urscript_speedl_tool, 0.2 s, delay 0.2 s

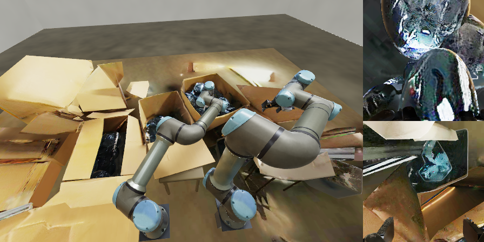R 564 679 676, -2 97 25, -100 -5 8, 88. L 226 923 982, 12 96 25, -91 0 42, 41. Camera 1306, -2 75 66, 100 3 0

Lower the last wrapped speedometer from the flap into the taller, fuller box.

speedl(in_tool([0.000, 0.000, 0.000, 0.00, 0.00, 0.00]), a=5) # right
rq_move(0) # right
speedl(in_tool([0.000, 0.000, 0.000, 0.00, 0.00, 0.00]), a=5) # left
rq_move(17) # left
